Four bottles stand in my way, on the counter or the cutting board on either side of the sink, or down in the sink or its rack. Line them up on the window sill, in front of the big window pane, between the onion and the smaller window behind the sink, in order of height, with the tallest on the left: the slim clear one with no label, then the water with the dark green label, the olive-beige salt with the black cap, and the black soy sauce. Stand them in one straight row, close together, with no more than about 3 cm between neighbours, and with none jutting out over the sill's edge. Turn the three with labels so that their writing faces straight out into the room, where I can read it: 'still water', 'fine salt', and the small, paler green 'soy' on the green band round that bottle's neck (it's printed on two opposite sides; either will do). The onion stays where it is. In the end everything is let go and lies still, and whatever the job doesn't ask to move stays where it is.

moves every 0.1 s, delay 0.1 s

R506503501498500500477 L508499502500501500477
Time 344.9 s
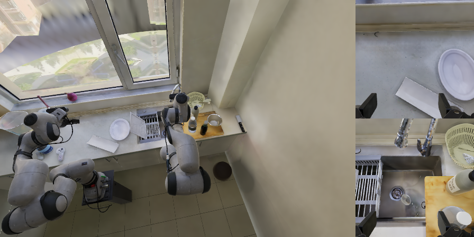C555 R505737440493590544599499517089e519684291 L305731405491587549599501516089e353684260

R512506501496500499477 L517499504500501500477
R529514503489500498480 L540497509500503500480
R545521504483499497491 L562495514501504499491
R565527508476499495500 L581493518501505499500
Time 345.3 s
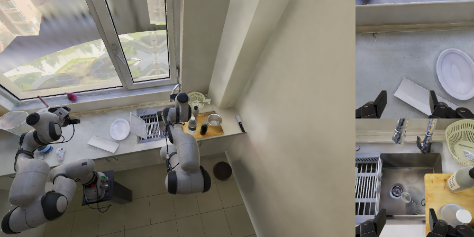C555 R509740440493592538598500517066e519680295 L312731407492587549599502514065e353684260

R579531511472499494500 L591491519501505499500
R579531514471499493500 L595488520501505499500
R575530515472499493500 L596487521501505499500
R559522513477498494500 L596490523501505498500
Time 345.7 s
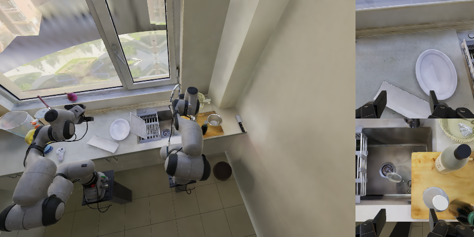C555 R529750441496599515598501518067e518669311 L339729412494586550600502508066e350683260

R546515511482498494500 L596493525501505498500
R530506508488498495500 L597499527500506498500
R520500504493499497500 L598504528500506497500
R513496501496499498500 L598511528499506497500
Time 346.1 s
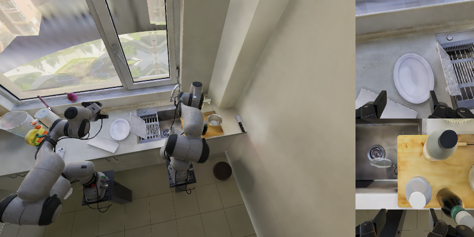C555 R538755443499600502598501518067e518661326 L366728418496585552600503502066e349678266

R510495499 L598517528499506497500
R509495498 L597524527499506497500
R509496498 L596529527499505496500
R508497499 L592536528499505496500
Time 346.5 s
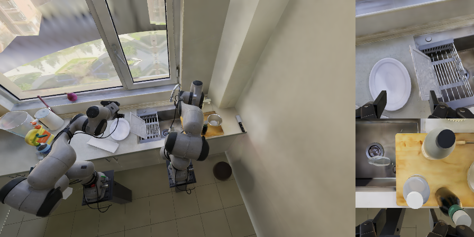C555 R539754443500600500598500519067e517660328 L394735424500585552600503495066e353670278

R506498500 L588540528499504497500
R503500500 L583545528499504498500
L581548527499504497500
L573546525499504497500
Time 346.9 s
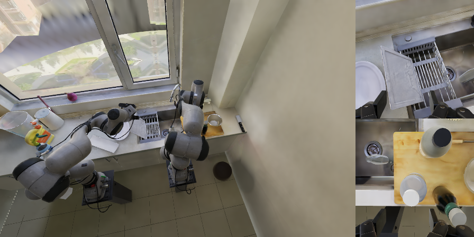C555 R541753443500600499598500519067e517660328 L418750429502585552599503490066e361665295

L566543522499504496500
L558537519499503496500
L553533517500503495500
L552533516500502496500
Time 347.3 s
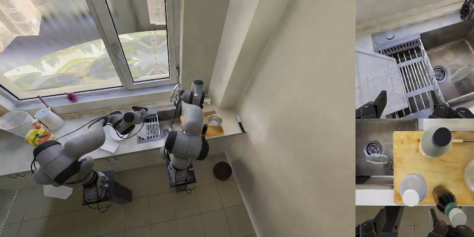C555 R541754443500600499598500519067e517660329 L434765434505586551599502486066e369664312

L552535516501502497500
L558543517501503498500
L563552520502502499500
L567561523503503500500
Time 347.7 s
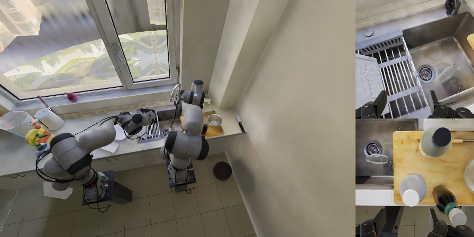C555 R541754443500600499598500519067e517660329 L450776436511586549598498483066e380670322

L570568526504503502500
L573572527504504502500
L575573529504505501500
L572567528503505501500
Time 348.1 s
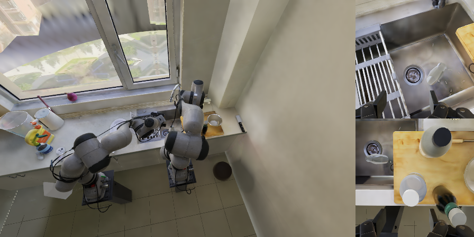C555 R541754443500600499598500519067e517660329 L469796440511586550598499480066e396685329

L567561527503504500500
L555546523502504499500
L544534518501503499500
L530519513
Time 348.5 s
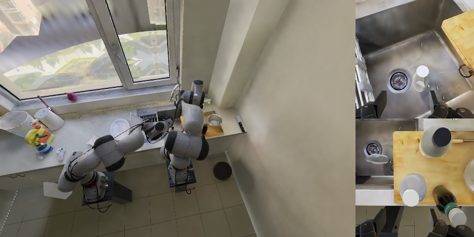C555 R541754443500600499598500519067e517660329 L483812445513585551597500476066e407702334

L520508509
L513502505
L510500503
L508501501
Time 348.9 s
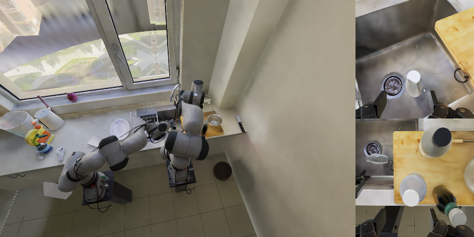C555 R541754443500600499598500519067e517660329 L487813447513584552597500475066e409707337

L506502501
L503503500
L501503500
hold
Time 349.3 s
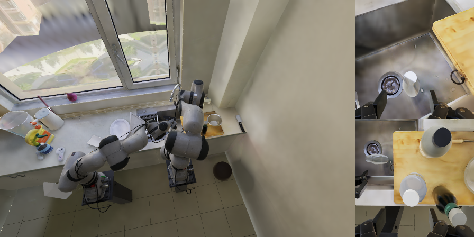C555 R541753443500600499598500519067e517660328 L488814448514585551597499475066e409708337

hold
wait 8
R500509500 L500506505
R500518500 L501513510
R501527501 L503522516
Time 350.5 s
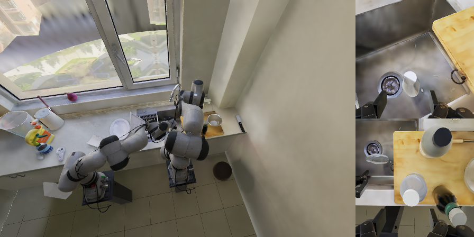C555 R540754443500600499598500519067e517660328 L488814448514585551597499475066e409709338

R502534502 L505529520
R503535502 L507530520
R504534503 L508529519
R504531503 L510526517
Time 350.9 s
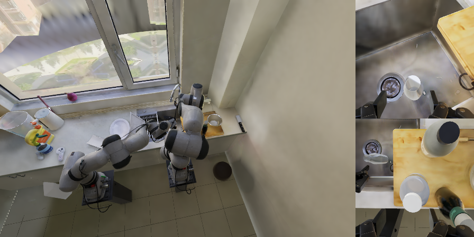C555 R540763442500600499598500519067e517660330 L488822453513586550597500476066e410715343

R505529503 L511524516
R505525503 L510520514
R505521503 L509518512
R505515503 L507512508
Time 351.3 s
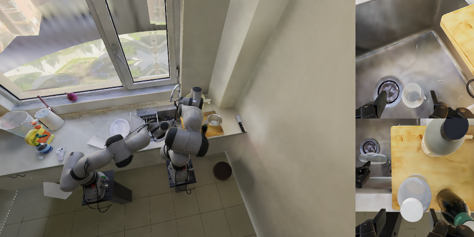C555 R540770442500600499598500519067e517659333 L489828457513585550597500475066e411721346

R505509503 L506508505
R505506503 L506504503
R505504503 L505503502
R505504503501500499460 L504502501500500500460
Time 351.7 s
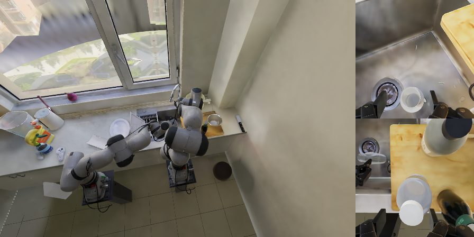C555 R540771442500600499598500519067e517659334 L490829458513585551597499475066e411724347

R505504503501500499460 L503503501501500500460
R504504502500500499460 L502503501501500500460
R502503502500500500460 L501502501501500500460
R501502501500500500460 L500501502500499500460
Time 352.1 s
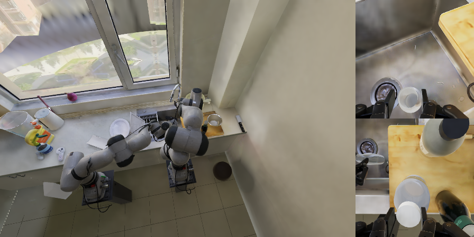C555 R541772443501600500598499519039e517659334 L491830458514585551597500475038e411725347

R500501501500500500465 L500499502500499500467
R500501501500500500465 L500499501500499500468
R500501501500500500465 L500499501501499500468
hold
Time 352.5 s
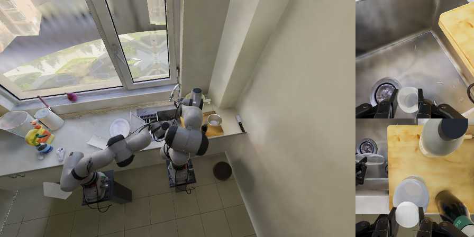C555 R541772443501600500598499519035e517659335 L491830458513585551597500475032e411725348

hold
hold
hold
hold
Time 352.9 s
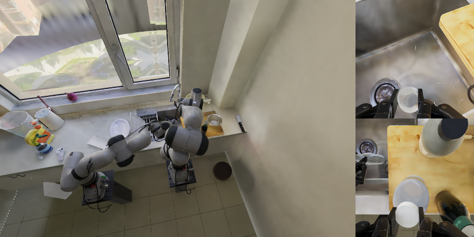C555 R541772443501600500598499519035e517659335 L491830458513585551597499476032e411726348

hold
hold
hold
hold
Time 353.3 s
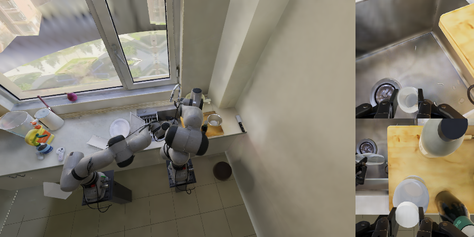C555 R541772443501600500598499519035e517659335 L491830458513585551597500476032e411726347

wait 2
L498491499
L497483499
L495464498
L493447496
L488425493
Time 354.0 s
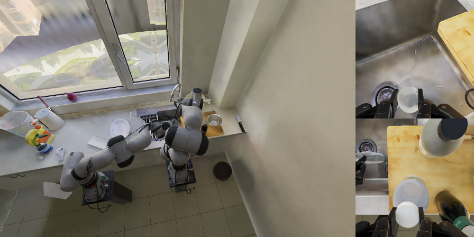C555 R541772443501600500598499519035e517659335 L492824460513583554597500476032e411722346

L484409489497501500490
L481401486496500501490
L478399483495499501490
L476402482495497501490
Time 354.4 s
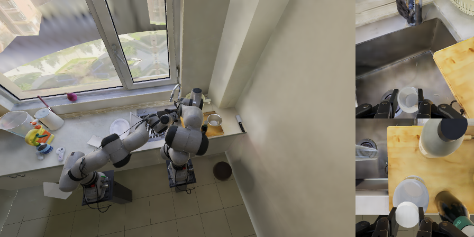C555 R541772443501600500598499519035e517659335 L490795461512583555598500478032e408708341

L475406482495495501490
R499494500 L464414485496494501490
R499487500 L454420490496494501490
R495475498499496500490 L436433495497493501490
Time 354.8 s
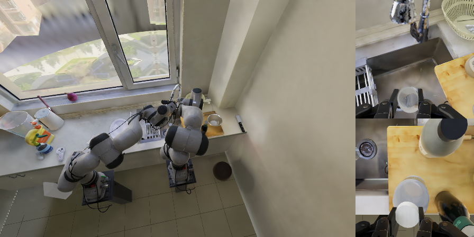C555 R541772443501600500598499519035e517659335 L484765460509583555599500485032e402693335

R490464496499493500490 L422444499496493501490
R473458490500483500490 L411455500496493500490
R458455485501473500490 L407463499496494500490
R440460477502462501490 L406468496495495500490
